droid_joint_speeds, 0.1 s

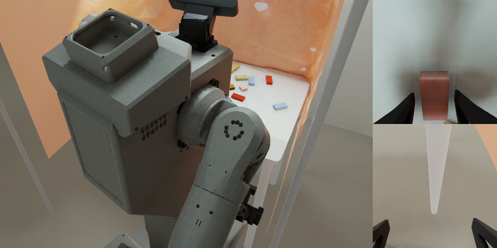R joints 54 -9 7 121 0 -15 -2, 239 -165 -192, 78 14 -61, 18 -98 0, 89. L joints 72 67 -90 -114 -15 -4 77, 477 272 17, 0 0 -100, -61 80 -1, 43. Torso joints -443. Base. Head 22 52. Camera -485 -474 912, 56 49 -67, 66 -76 0

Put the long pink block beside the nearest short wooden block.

[0.00, 0.00, 0.00, 0.00, 0.00, 0.00, 0.00, 0.01, -0.04, 0.00, -0.02, 0.00, -0.02, 0.00, 0.00, 0.61, 0.000, 0.000, 0.000, 0.00, 0.00, 0.00]
